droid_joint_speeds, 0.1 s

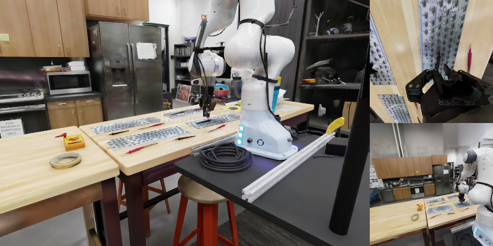R joints -24 13 1 -150 6 162 -110, 390 -163 46, 0 2 -100, -99 13 1, 25. Camera -413 720 358, 71 -64 -29, -67 -74 -1

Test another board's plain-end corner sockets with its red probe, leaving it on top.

[-0.13, -0.41, -0.08, -0.68, -0.08, 0.25, -0.72, 0.70]
